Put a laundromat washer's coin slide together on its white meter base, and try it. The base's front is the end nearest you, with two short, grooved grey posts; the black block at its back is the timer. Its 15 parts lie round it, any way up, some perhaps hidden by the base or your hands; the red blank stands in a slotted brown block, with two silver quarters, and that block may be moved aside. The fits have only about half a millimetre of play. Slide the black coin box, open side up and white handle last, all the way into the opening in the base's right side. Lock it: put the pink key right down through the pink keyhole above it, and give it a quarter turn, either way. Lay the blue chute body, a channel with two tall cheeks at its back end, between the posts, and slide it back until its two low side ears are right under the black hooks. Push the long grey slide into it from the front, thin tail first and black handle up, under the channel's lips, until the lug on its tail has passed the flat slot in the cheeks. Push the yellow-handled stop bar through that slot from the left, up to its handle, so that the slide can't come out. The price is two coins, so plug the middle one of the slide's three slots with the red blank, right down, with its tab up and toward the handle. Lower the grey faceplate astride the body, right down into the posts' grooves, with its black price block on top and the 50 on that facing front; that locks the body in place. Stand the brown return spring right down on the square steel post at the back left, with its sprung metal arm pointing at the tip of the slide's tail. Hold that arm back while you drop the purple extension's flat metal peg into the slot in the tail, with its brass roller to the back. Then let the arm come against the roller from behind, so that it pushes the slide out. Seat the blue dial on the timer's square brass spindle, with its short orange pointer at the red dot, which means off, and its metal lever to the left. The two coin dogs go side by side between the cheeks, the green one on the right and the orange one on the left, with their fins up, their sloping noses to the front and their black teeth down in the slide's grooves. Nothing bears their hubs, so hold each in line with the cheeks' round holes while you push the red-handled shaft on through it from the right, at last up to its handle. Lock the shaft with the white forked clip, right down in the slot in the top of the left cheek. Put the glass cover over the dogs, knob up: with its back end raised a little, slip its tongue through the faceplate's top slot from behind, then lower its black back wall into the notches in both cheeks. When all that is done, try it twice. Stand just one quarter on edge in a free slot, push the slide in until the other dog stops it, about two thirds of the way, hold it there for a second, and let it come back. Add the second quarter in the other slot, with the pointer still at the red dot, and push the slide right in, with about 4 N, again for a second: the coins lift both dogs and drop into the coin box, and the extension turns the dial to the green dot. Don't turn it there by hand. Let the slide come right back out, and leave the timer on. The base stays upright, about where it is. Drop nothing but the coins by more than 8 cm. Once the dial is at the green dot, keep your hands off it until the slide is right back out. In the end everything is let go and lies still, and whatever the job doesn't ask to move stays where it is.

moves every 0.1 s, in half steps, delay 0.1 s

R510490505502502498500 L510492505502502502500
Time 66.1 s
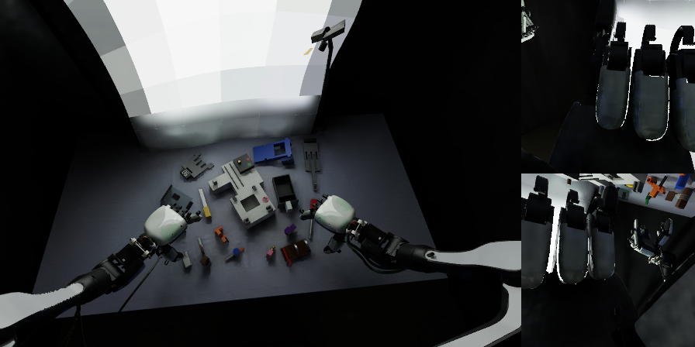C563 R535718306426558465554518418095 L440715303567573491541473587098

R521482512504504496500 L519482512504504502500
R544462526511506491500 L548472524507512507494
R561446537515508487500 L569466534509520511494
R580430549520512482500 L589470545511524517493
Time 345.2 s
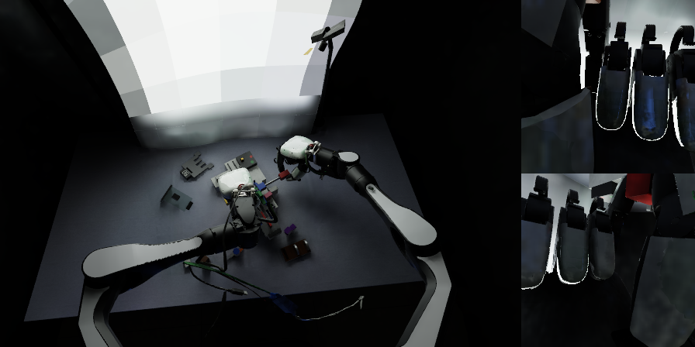C563 R516723356428549451555499417018 L485712332557576532451500587018

L502506500
L502508502498500502490
L502510500
L502508500
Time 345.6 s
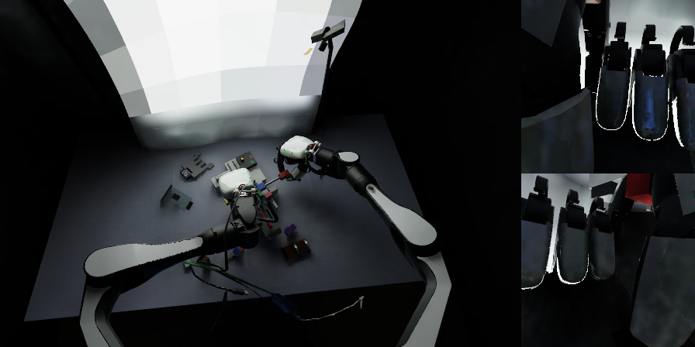C563 R516723356428549451555499417018 L485713332556576532451500587018

L498506498
L494504496
L494502496
L494504496
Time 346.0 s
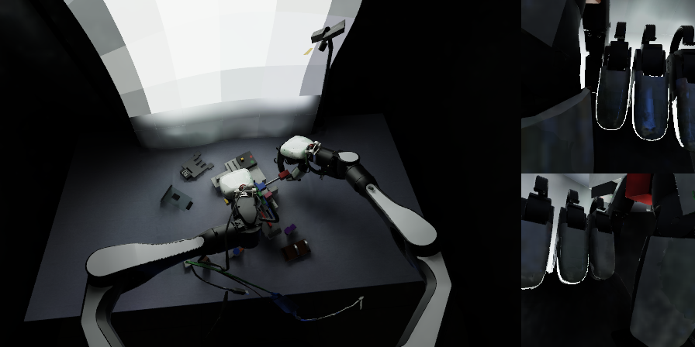C563 R516723356428549451555499417018 L485713332556576531451500587018

L498508498
L500512500
L500514498
L498516496
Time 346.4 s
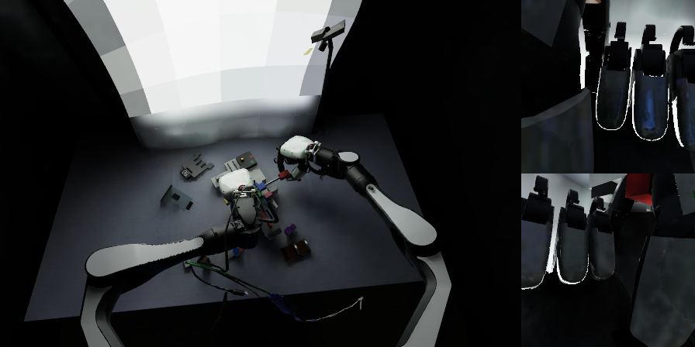C563 R516723356428549451555499417018 L485714332556576532451499587018

L499514494
L499514492
L499514492
L499514492
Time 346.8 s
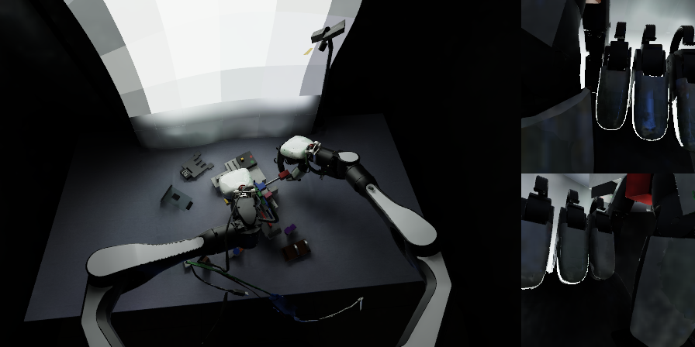C563 R516723356428549451555499417018 L485714333557576533451498587018

L499514492
L499512492
L499512492
L499512492
L499510492
L499510492
L499510492
L499510492
L499510492
L499510492
L499510492
L499510492
L499506494
L500502494498502500490
L499496494
L497492494
L496484496
L498478498
L502480502
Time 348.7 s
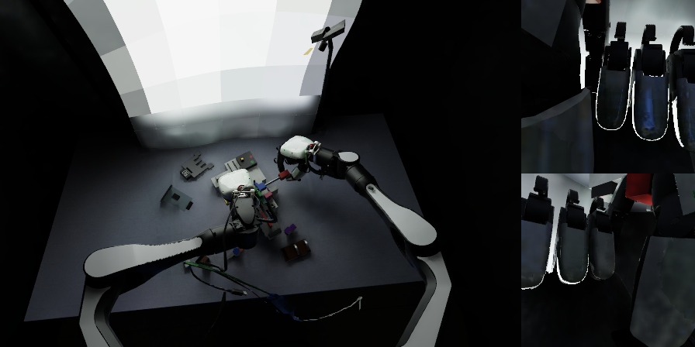C563 R516723356428549451555499417018 L485714330557577529453502588018

L501478510
L499478512506498500490
L499480512506498500490
L499480512506498500490
L497480512506498500490
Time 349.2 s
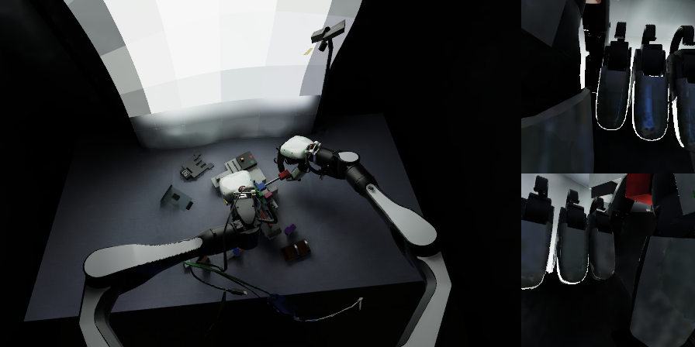C563 R516723356428549451555499417018 L485714330557577529452503588018

L499484510
L500490506
L500496504
hold
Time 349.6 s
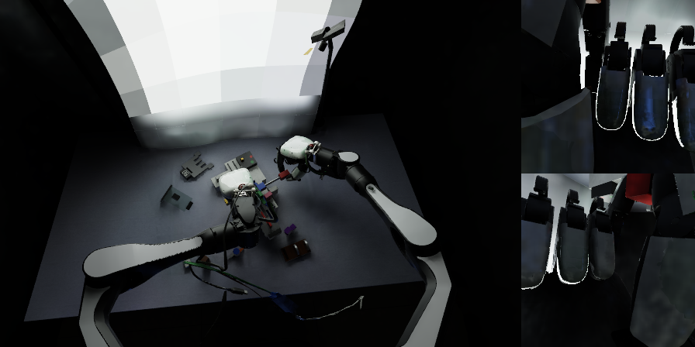C563 R516723356428549451555499417018 L485712331557576531452501588018

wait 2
L502500502500500502490
L504500502498500506490
L506500502491500515490
L512500503486500521490
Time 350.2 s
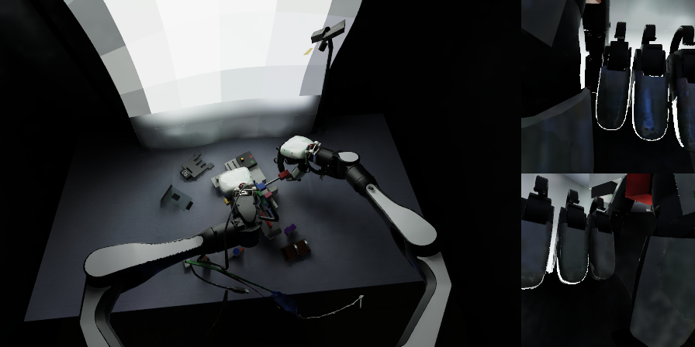C563 R516723356428549451555499417018 L484712332552581529452500588018

L516500503486498521490
L518502501486498521490
L516504499486500521490
L516504499488500519490
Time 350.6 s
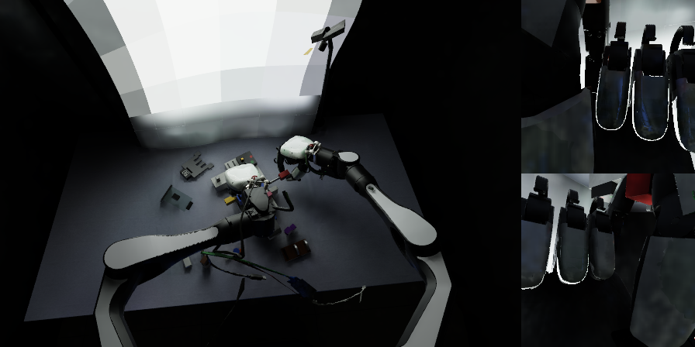C563 R516723356428549451555499417018 L485712333539589522451500587018

L512510499491500511490
L508516497496500506490
L506516497
L504514498
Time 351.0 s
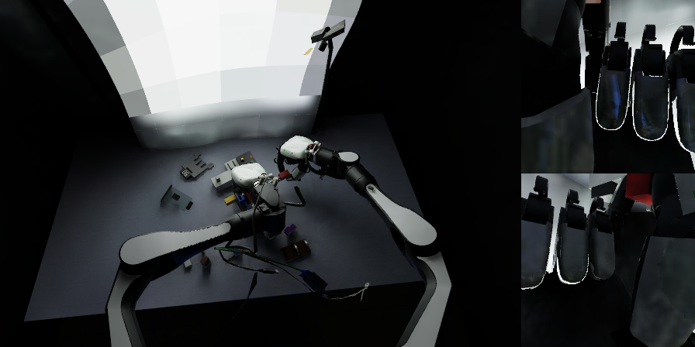C563 R516723356428549451555499417018 L487713333533593518451500587018

L502510498500500496490
L504506498503500492490
L500504498507502485490
L498504496510502481490
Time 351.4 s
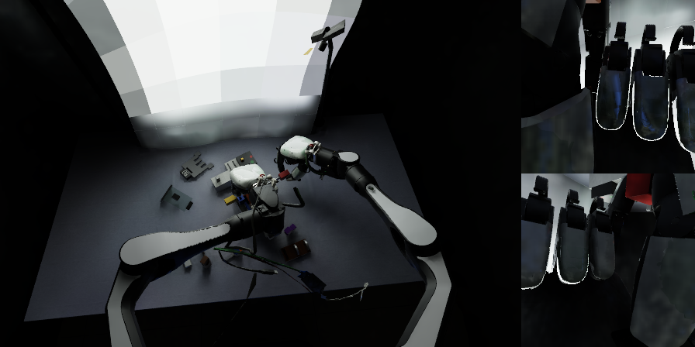C563 R516723356428549451555499417018 L486714333536591521450500587018

L497506494512502477490
L495504494512504477490
L493504493512504479490
L493506493512504479490
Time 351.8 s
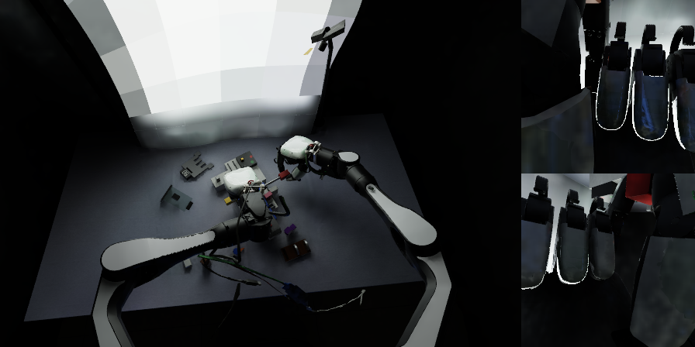C563 R516723356428549451555499417018 L485715332550582528450501587018

L494508496507502487490
L494508496505502492490
L496506496
L498504496
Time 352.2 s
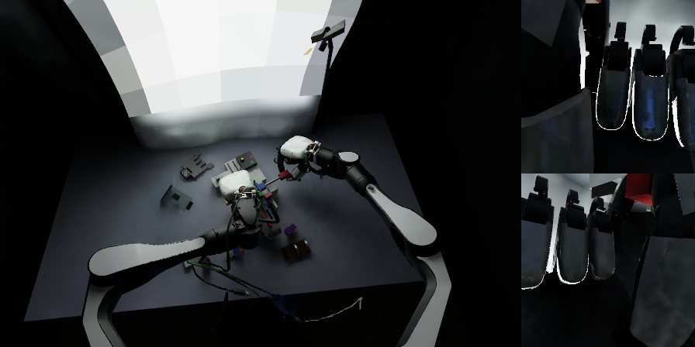C563 R516723356428549451555499417018 L485716332556576531451500587018

hold
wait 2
L502506500
L504508500
L504510500
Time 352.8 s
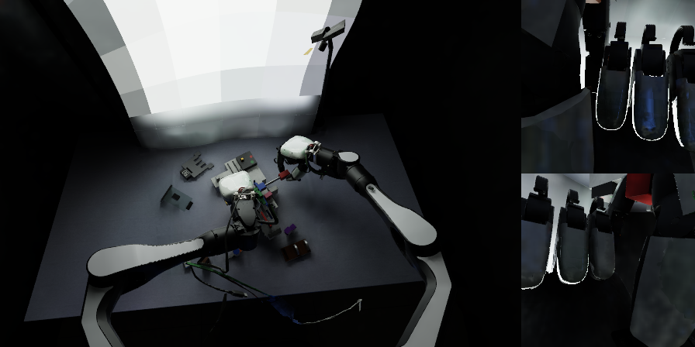C563 R516723356428549451555499417018 L485716331557576531451500587018

L502512500
L502508502
L502506500
L502506498
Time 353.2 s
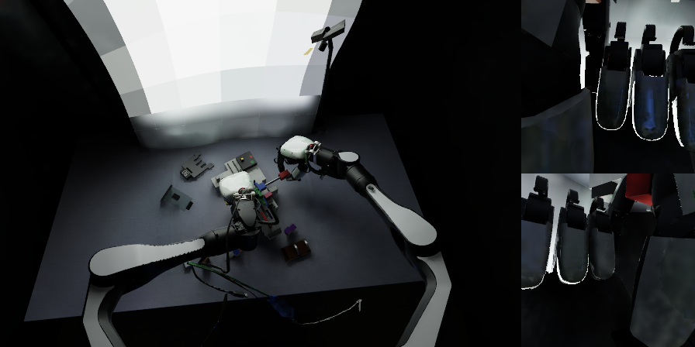C563 R516723356428549451555499417018 L485717332557576532451500587018

L500506498
L500506498
L502506498
L502504498
L500504498
L500504498
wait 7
R500498498
R494498496
R491498493
R491500493
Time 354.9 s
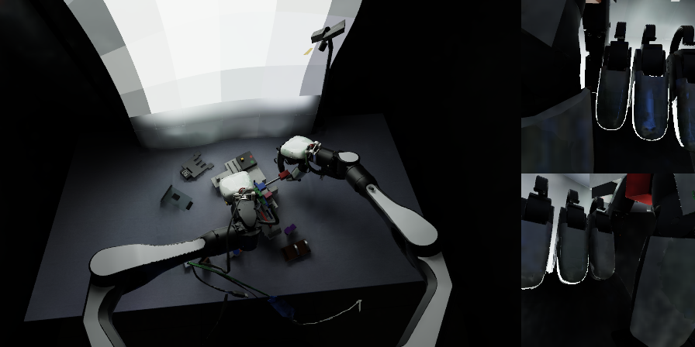C563 R516723356428550452555499416018 L485717332556576532451499587018

R489498493
R483496493500498502500
R479496490
R479496490
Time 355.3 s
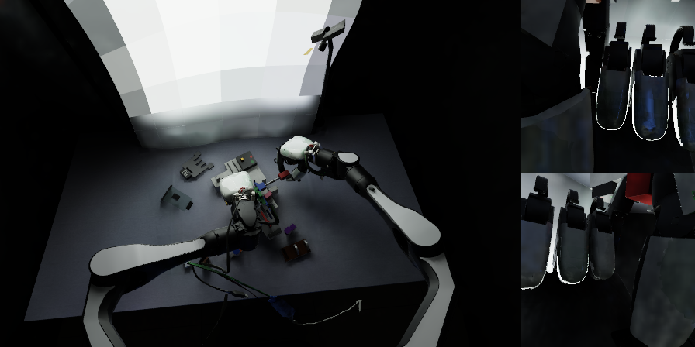C563 R516723356428551453554499416018 L485717332556576532451499587018

R481498490
R483498493
R483498493
R481498490
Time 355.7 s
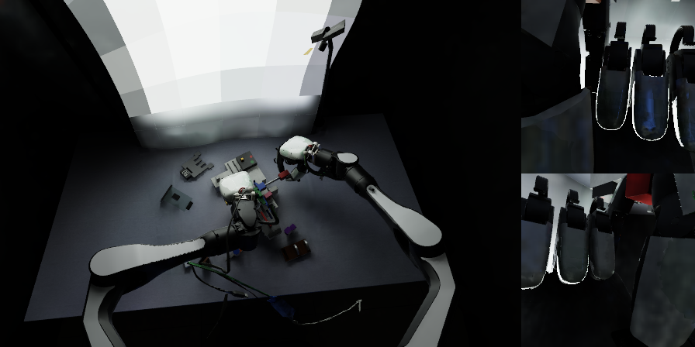C563 R515723356428552453554499416018 L485717332556576532451499587018

R483498491
R483498493
R485498493
R487498493
R496498498
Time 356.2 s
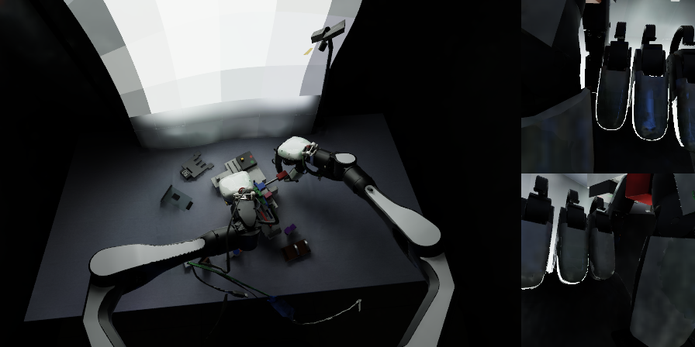C563 R514723355428551453555499416018 L484717332556576532451499587018

R496498498
R496498498
R496498498
R496498498
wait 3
R502500502 L504498498498500500507
R505502506498498502500 L506494497
R504506502 L506496495
R502508498 L507500493
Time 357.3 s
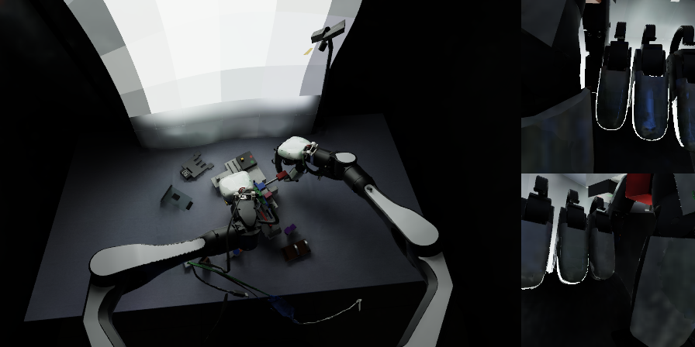C563 R514723355428550451556499417018 L485717332556576532451500587018

R508506499 L504502496
R512504501 L500504500
R510502501 L500504500
R510500503 L500506500
